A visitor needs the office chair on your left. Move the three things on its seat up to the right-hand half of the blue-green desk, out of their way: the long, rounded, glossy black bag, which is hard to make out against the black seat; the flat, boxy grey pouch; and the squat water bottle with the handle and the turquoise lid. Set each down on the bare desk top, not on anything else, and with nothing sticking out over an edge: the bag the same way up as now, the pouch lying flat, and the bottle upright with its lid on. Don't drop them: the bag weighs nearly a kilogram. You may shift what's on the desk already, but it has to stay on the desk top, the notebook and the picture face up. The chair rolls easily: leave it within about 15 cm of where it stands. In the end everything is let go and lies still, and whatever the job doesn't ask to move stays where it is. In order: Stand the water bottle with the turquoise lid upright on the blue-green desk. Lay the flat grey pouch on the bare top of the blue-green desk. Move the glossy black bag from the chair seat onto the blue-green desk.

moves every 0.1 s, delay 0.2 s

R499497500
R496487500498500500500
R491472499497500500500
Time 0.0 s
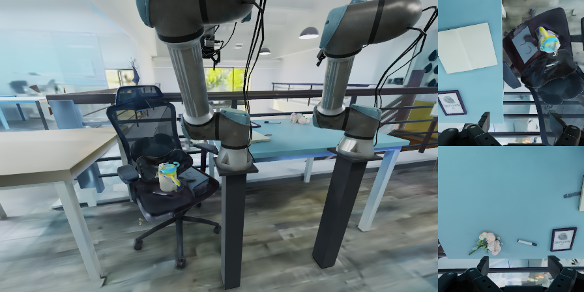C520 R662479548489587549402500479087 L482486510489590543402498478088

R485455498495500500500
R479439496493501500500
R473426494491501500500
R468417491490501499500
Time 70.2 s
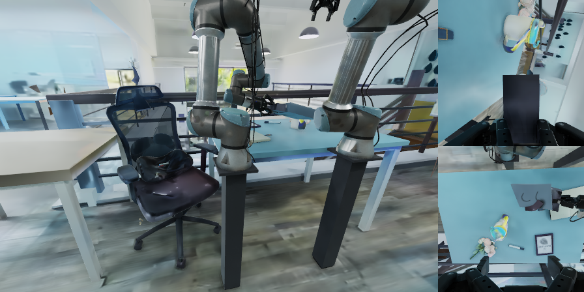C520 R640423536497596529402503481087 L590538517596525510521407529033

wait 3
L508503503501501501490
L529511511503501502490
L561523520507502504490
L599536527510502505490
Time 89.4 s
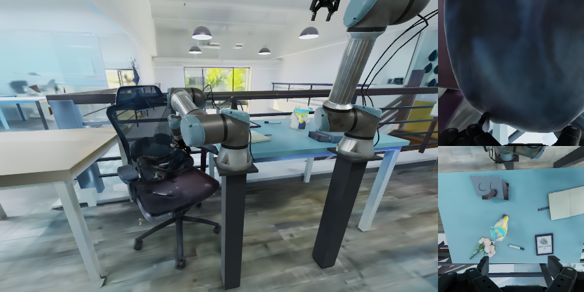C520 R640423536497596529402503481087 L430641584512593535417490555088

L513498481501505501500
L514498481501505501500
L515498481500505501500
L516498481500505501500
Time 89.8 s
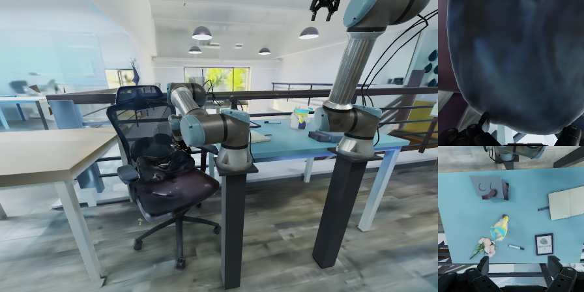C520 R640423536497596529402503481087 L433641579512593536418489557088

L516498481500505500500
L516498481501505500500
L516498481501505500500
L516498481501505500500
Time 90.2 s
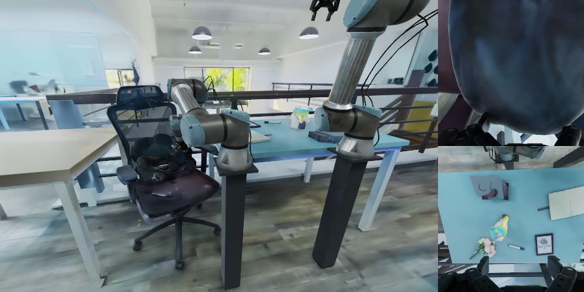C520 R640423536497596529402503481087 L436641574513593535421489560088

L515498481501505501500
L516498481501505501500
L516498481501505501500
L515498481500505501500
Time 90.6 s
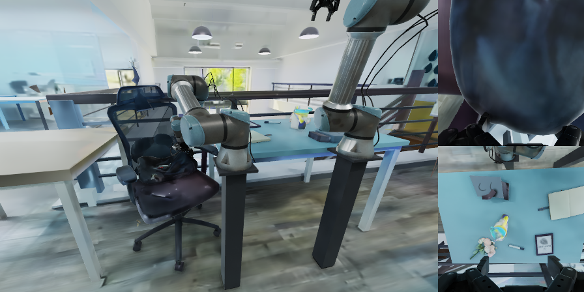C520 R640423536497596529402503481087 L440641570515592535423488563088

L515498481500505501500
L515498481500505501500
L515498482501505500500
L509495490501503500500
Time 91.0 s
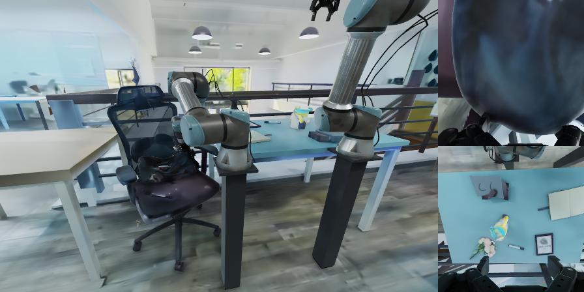C520 R640423536497596529402503481087 L443641565515593535426487566088

L503491499
L498489505
L495484508500501501500
L494480508
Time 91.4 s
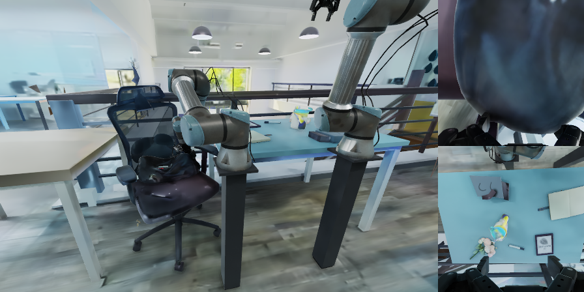C520 R640423536497596529402503481087 L446640562516592535428487568088

L493478506
L493476504500501501500
L494475503500501501500
L494476502500502502500
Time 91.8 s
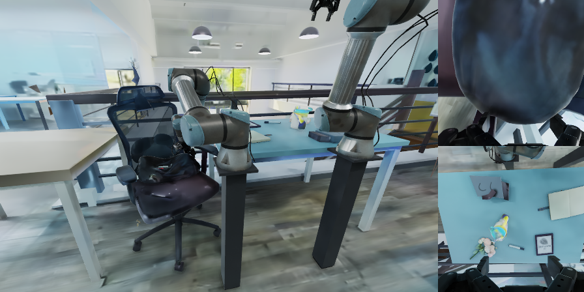C520 R640423536497596529402503481087 L445637563516593534429487569088

L494475502
L494474501
L494475501
L495475501499501502500
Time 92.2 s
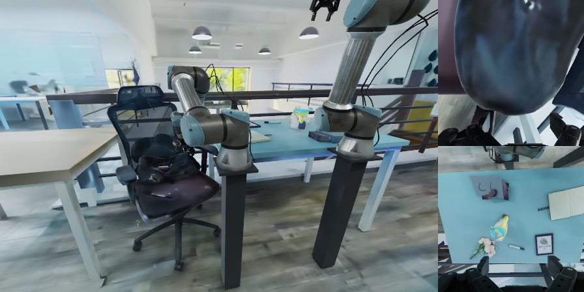C520 R640423536497596529402503481087 L443631564516593534430487570088

L495474501
L495475501
L496480501
L497486502
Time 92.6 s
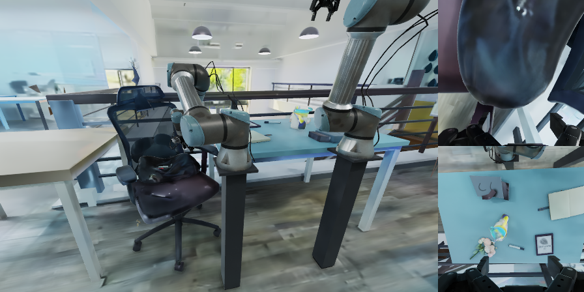C520 R640423536497596529402503481087 L442626564515593533430486570088

L498491501
L498494501
L499496501
L499497501
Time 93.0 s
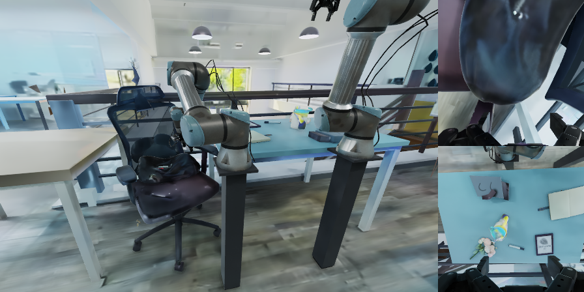C520 R640423536497596529402503481087 L442623564515594532431486571088

L499497501
L499498501
hold
hold
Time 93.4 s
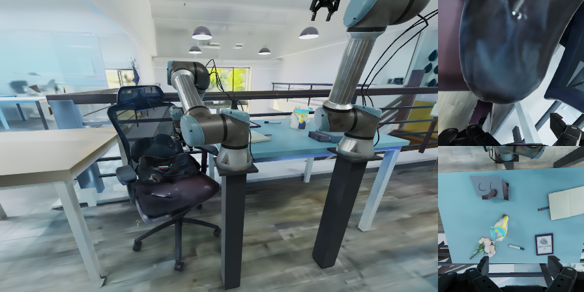C520 R640423536497596529402503481087 L441622564514593533431486571088

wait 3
L499501501
L492502502499495499500
L483503504497489498500
L472505506496480497500
L460506507494472497500
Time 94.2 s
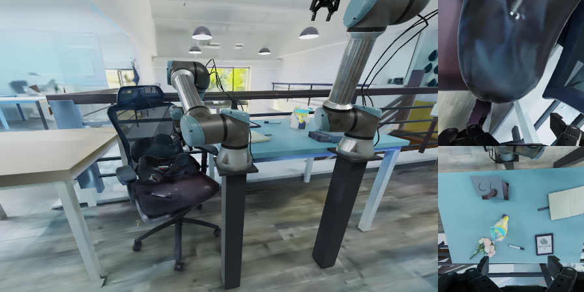C520 R640423536497596529402503481087 L441621564514593533430486570088

L450507508493465496500
L442507507492459495500
L436507505492455495500
L432507502492452495500
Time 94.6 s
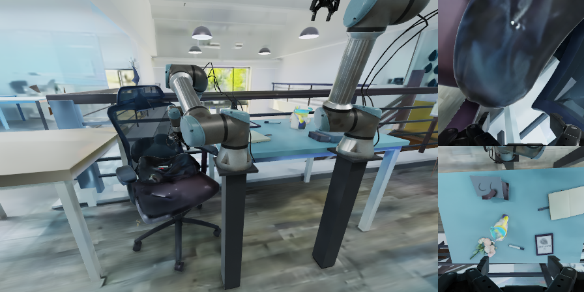C520 R640423536497596529402503481087 L432622566510594532417490554088

L431506499493450495500
L432506496494450495500
L435505493495452496500
L441504491496456497500
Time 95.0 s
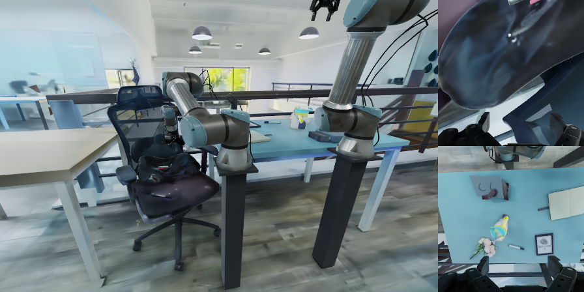C520 R640423536497596529402503481087 L416623568502596528402496519088

L448504489496461497500
L458503489497468498500
L470503491498476498500
L481503493499484499500
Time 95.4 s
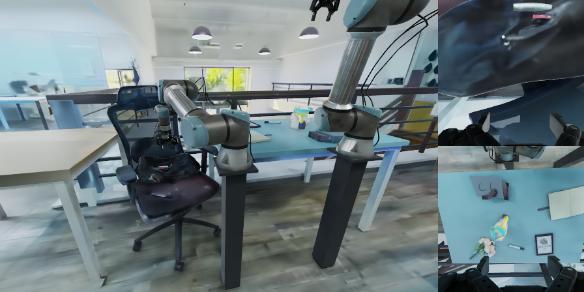C520 R640423536497596529402503481087 L401623566495597524402499482088

L490503496499491499500
L495504497499495500500
L498504498
L499504498
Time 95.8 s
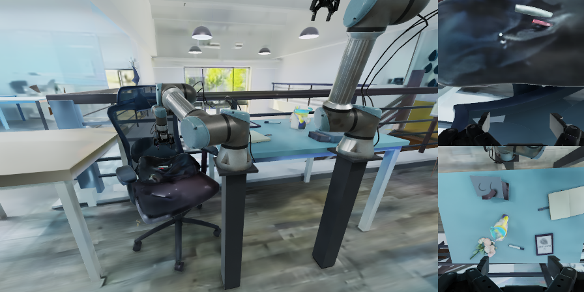C520 R640423536497596529402503481087 L395623564492597522406500466088

L500503499
L501502499
hold
hold
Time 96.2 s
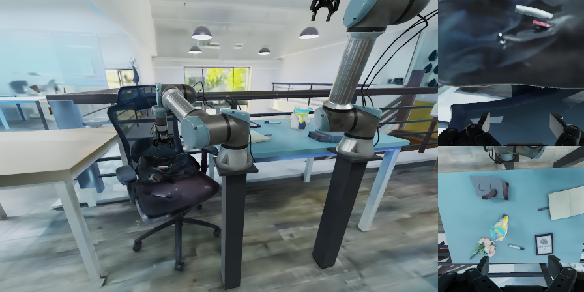C520 R640423536497596529402503481087 L395624564492597521407500464088

hold
L502506500
L502511501
L502516501
L503521500
L503523500500500499500
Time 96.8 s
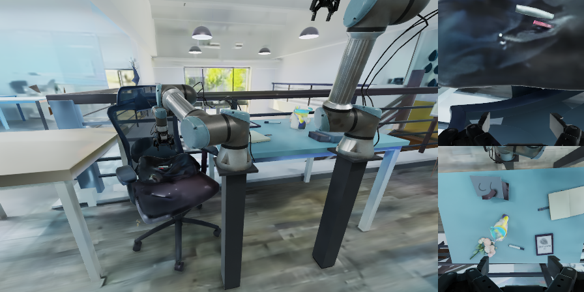C520 R640423536497596529402503481087 L395625564492597521407500464088

L503524500
L503524500
L502524501
L502524501500499499500
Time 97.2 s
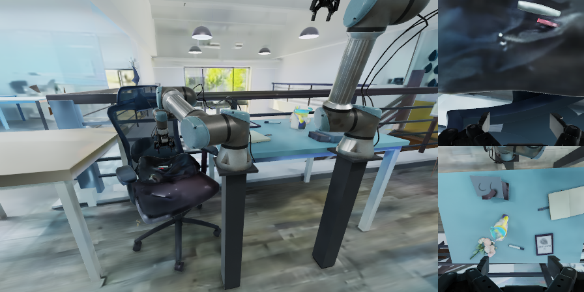C520 R640423536497596529402503481087 L396631564492598520406500465088

L502524501
L501524501
L501524501
L501524501
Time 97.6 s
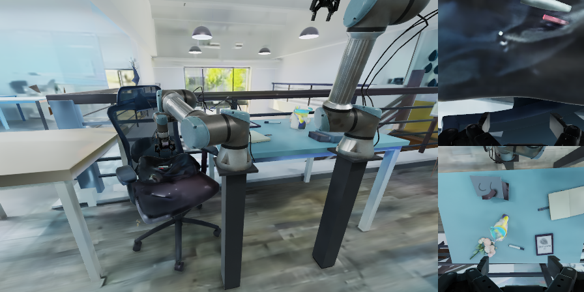C520 R640423536497596529402503481087 L396637563493598520407500464088

L500524501
L500524501
L502517496499500500500
L505511490
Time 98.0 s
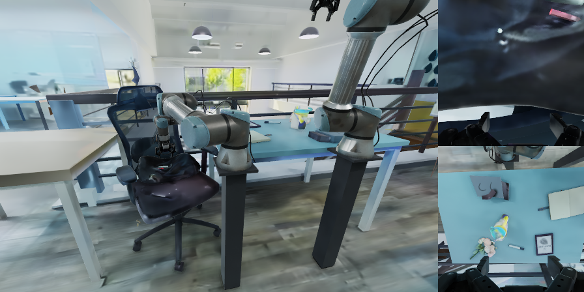C520 R640423536497596529402503481087 L396642563493598520407501464088

L507505485
L508502481499499500500
L507496481499499500500
L506496484
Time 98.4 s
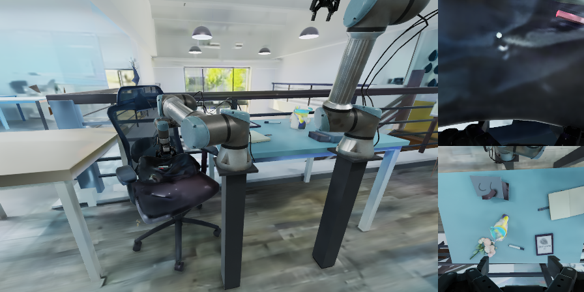C520 R640423536497596529402503481087 L398647561493598519407500464088

L505496485
L505495485499499499500
L504495485
L504495486
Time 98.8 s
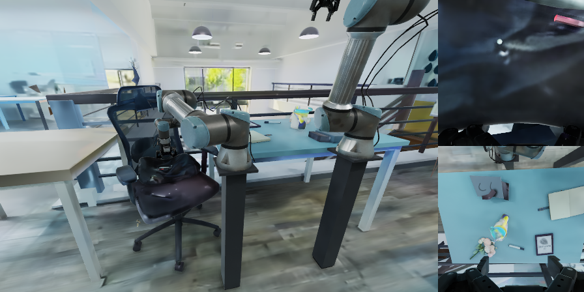C520 R640423536497596529402503481087 L400646557493598518407500463088

L504495488
L503496489499499499500
L503496490
L503496491
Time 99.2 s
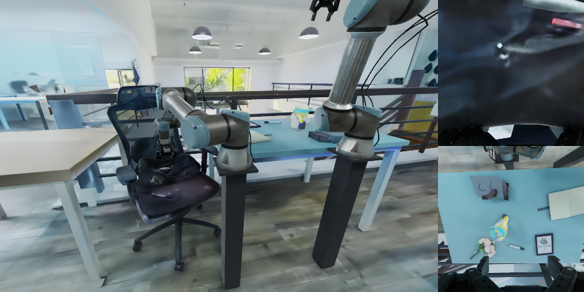C520 R640423536497596529402503481087 L401646554494598517407501463088

L503496491
L502496492
L502496493
L501496493499499500500
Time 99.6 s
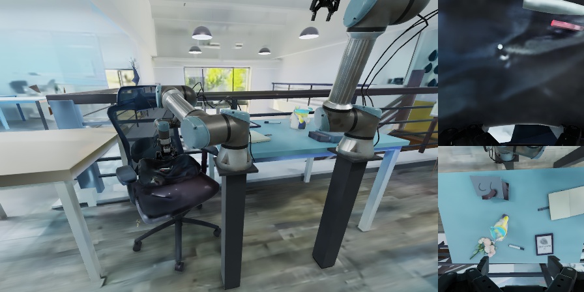C520 R640423536497596529402503481087 L402646551494598516407501463088

L501496494
L501496494
L501496495
L501496495
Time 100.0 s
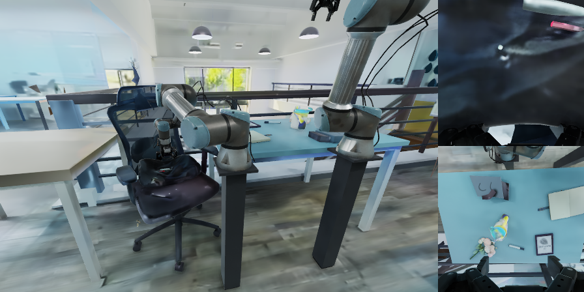C520 R640423536497596529402503481087 L403645549494599516407501462088

L501497496
L500497496
L500497497
L500497497
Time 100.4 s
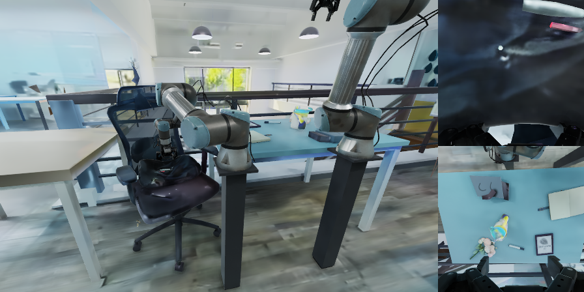C520 R640423536497596529402503481087 L403645548494599515408501462088

L500497497
L500497496
L500497496
L500497496
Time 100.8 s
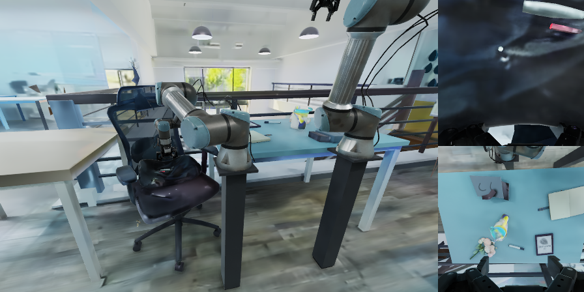C520 R640423536497596529402503481087 L404645547494599515408501462088

L500497496499499500500
L500497497
L499497498
L499497499
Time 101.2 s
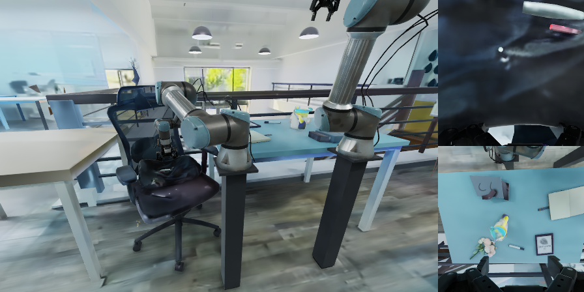C520 R640423536497596529402503481087 L404645546494599515408501462088

L499497500
L499497500
L499497501
L499497501
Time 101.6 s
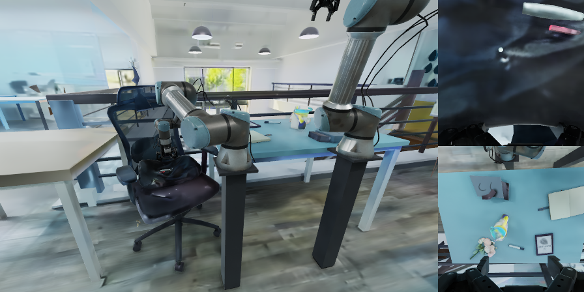C520 R640423536497596529402503481087 L404645546494599514408500461088

L499498501
hold
hold
hold
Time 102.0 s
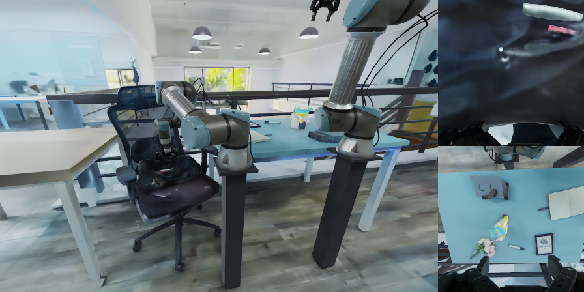C520 R640423536497596529402503481087 L404644546494599514408500461088

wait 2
L498504504
L495507508
L493510511499500499500
L494516509497500498500
L495520508496500498500
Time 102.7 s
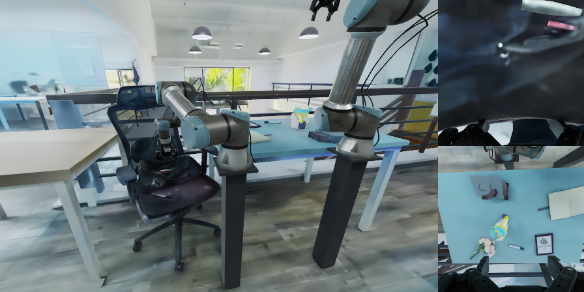C520 R640423536497596529402503481087 L403644548494599515408500461088

L497522505495500498500
L498524503494500497500
L499525501494500497500
L501526500494499497500
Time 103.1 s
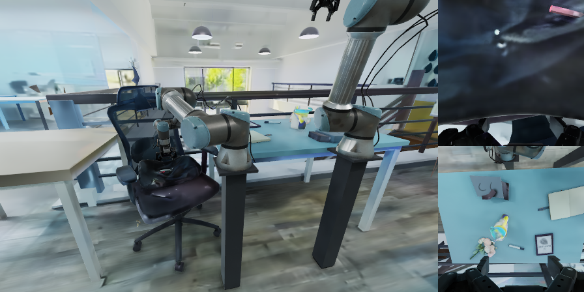C520 R640423536497596529402503481087 L401648550495599513408500461088

L504520493493499497500
L508515487493500497500
L510509482492500497500
L512506479492500497500
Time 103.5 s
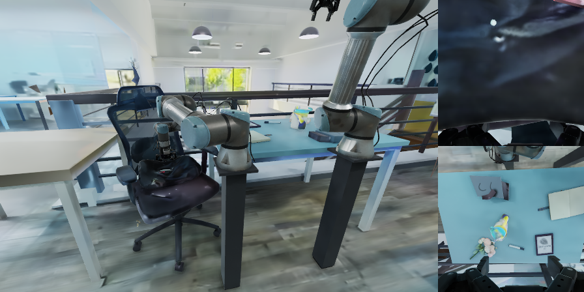C520 R640423536497596529402503481087 L401653550497600508408501460088

L513504477492500497500
L513503477492500496500
L513502476492500496500
L513500476492500496500
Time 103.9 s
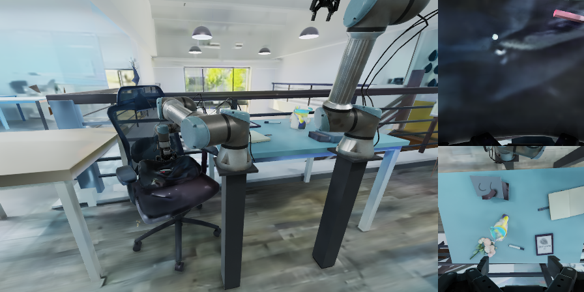C520 R640423536497596529402503481087 L403654546499600502408500460088

L513500475492500496500
L513500475492500497500
L513499476492500497500
L513498476492501497500
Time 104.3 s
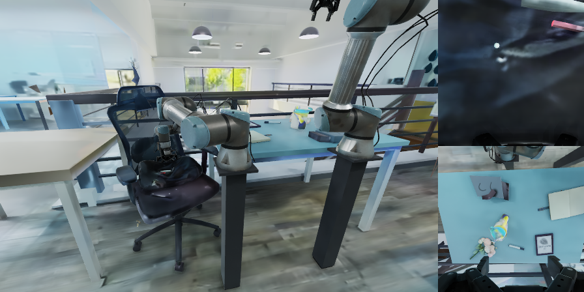C520 R640423536497596529402503481087 L406654541502600496408501460088

L513498476492501497500
L513498477492501497500
L512498476493500497500
L512498476493500497500
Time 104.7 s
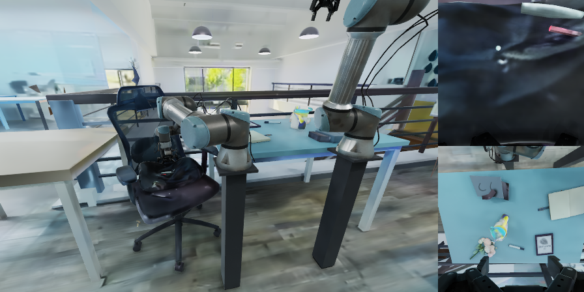C520 R640423536497596529402503481087 L409654535505599490408500461088

L512498477493500497500
L512498476494500497500
L512498476494500497500
L512498476494500497500
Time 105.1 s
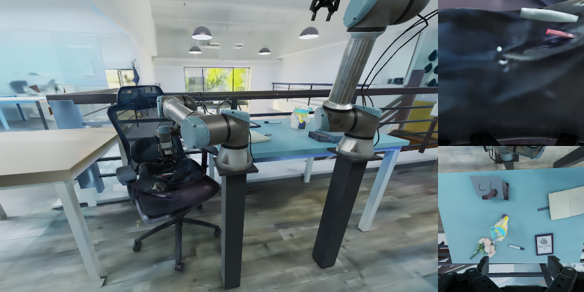C520 R640423536497596529402503481087 L411653530507599485408500461088

L512498476494500497500
L512498476494500498500
L512498477494501498500
L509498481495501498500
